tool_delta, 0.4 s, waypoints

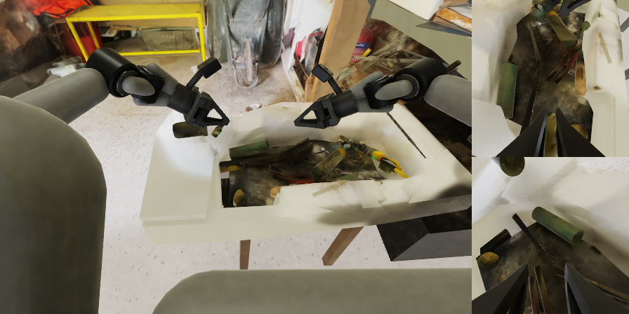R 167 375 490, -77 60 22, 49 32 81, 31. L -30 341 449, 80 59 9, 29 -25 -92, 9. Base. Camera 352, 0 72 69, 100 0 0

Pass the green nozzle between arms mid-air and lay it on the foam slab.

R475568481470456502501 L452487474511448513495 B500500500
